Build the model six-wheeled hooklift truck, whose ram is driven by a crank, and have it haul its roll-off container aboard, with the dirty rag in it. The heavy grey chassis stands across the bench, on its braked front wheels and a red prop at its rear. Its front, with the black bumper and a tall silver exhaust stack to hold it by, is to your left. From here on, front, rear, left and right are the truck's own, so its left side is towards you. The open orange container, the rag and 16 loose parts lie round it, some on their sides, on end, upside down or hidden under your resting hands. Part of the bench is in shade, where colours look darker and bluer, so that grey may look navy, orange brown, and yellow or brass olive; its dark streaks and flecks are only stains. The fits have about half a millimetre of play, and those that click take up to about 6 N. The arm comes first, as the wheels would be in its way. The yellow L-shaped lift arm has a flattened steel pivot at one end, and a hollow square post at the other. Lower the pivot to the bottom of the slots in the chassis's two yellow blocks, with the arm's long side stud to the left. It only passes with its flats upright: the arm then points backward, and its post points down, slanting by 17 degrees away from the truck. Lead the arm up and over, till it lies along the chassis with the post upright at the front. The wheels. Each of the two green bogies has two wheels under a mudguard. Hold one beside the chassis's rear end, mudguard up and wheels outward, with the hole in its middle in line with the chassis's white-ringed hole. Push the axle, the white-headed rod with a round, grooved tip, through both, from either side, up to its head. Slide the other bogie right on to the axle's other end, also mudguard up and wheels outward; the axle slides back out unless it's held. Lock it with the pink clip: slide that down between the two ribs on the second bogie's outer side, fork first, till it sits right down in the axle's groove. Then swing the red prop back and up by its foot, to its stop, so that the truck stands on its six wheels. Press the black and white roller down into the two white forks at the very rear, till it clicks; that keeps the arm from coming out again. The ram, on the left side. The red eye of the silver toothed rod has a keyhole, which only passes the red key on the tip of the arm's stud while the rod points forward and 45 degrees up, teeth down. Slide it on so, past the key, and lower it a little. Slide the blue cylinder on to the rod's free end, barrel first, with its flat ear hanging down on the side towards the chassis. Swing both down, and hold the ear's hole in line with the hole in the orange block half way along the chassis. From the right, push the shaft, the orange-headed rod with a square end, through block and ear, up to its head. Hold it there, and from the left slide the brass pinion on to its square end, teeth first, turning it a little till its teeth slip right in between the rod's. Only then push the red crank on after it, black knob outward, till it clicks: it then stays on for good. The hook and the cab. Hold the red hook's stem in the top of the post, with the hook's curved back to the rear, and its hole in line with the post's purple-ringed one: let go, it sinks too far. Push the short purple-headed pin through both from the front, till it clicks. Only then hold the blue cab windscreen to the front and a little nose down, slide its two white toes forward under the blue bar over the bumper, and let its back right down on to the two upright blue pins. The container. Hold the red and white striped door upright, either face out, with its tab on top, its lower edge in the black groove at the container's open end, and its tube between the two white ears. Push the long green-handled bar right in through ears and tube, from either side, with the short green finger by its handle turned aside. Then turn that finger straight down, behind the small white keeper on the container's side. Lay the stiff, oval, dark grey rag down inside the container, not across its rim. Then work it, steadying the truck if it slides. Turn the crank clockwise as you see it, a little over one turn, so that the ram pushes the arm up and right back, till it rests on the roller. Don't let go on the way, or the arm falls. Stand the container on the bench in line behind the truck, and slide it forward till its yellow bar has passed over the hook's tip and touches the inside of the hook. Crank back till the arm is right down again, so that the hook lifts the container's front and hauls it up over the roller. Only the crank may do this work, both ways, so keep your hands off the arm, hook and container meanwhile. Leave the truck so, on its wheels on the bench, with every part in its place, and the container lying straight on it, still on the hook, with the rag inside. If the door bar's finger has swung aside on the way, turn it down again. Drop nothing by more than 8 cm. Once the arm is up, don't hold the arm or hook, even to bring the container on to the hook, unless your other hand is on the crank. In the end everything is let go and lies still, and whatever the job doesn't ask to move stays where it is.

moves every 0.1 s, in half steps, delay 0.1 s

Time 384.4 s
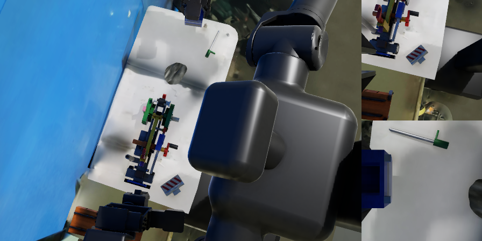C579 R514769403499599489401501516064e585675381 L475722238514597517509516402025e479651148

L491478513526412461500e601568456
L495482513523420459500e592574471
L499480522525432460500e582582487
L505480524524442460500e573578497
L508484523520452462500e562570506
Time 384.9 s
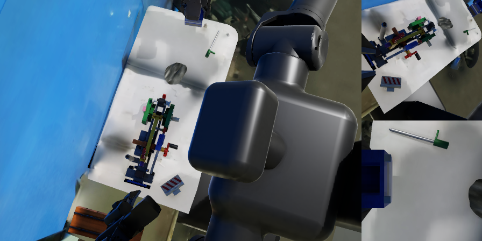C579 R514769403499599489401501516064e585675381 L474717242526582552576516437025e501668140

L511486524518464467500e549560511
L510488522516472473500e539550513
L508490516511480482500e529536511
L507494510507490490500e517522508
L504496505e506508504
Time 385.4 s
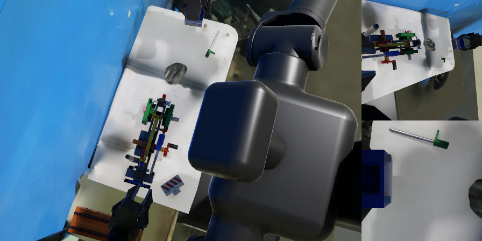C579 R514769403499599489401501516064e585675381 L476715247528569567591504458025e511680142

hold
hold
hold
hold
R493492479497500512490 L506508504504494489540
R486482460496500526490 L509516509510486482540
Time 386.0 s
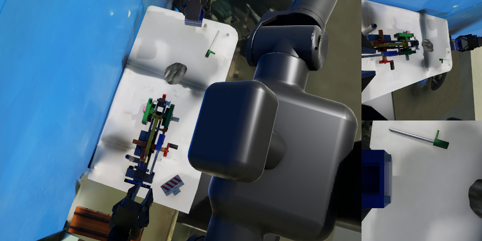C579 R513768401495599488401497516064e588676378 L477715248529567569591502459037e514683143

R484480432495500537490 L513528514512476473538
R482478414493502547490 L521534517514472463519
R480480395494502553490 L525540517517468457509
R479480387496500559490 L528546518519464451500
R480480379497496561490 L529548520518464448500
